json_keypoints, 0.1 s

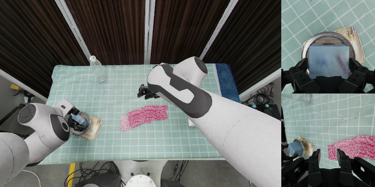R 500 42 196, -7 57 -82, 10 -81 -57, 36. L 353 385 80, 15 -9 -99, -47 -88 1, 85. Camera 212 16 896, 39 6 -92, 12 -99 -1
{"right": {"points": [508.5, -26.4, 294.9, 497.8, 64.5, 212.5, 503.1, 18.9, 180.5]}, "left": {"points": [336.0, 395.4, 198.7, 328.6, 338.9, 80.8, 378.2, 431.4, 80.1]}}

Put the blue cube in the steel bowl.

{"right": {"points": [508.6, -26.3, 295.0, 497.6, 64.6, 212.6, 503.0, 19.0, 180.5]}, "left": {"points": [336.5, 395.5, 214.5, 329.2, 339.0, 96.6, 378.8, 431.6, 95.9]}}
